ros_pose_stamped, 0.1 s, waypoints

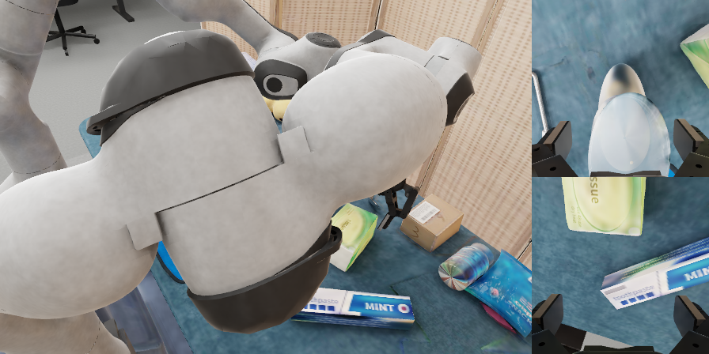R 543 -287 182, -43 -2 -90, 36 -92 -15, 85. L 585 -68 111, 1 0 -100, -26 -97 0, 78. Camera 140 -627 698, 37 66 -65, 87 -49 0
right_pose: {position: {x: 0.5432, y: -0.2872, z: 0.1821}, orientation: {x: -0.955, y: -0.197, z: 0.218, w: 0.035}}
right_gripper: {position: 0.0850}
left_pose: {position: {x: 0.5846, y: -0.0683, z: 0.1115}, orientation: {x: 0.991, y: -0.130, z: 0.004, w: 0.002}}
left_gripper: {position: 0.0779}

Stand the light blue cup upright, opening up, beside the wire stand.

right_pose: {position: {x: 0.5429, y: -0.2879, z: 0.1812}, orientation: {x: -0.956, y: -0.194, z: 0.219, w: 0.035}}
left_pose: {position: {x: 0.5846, y: -0.0683, z: 0.1215}, orientation: {x: 0.991, y: -0.134, z: 0.004, w: 0.002}}
left_gripper: {position: 0.0777}
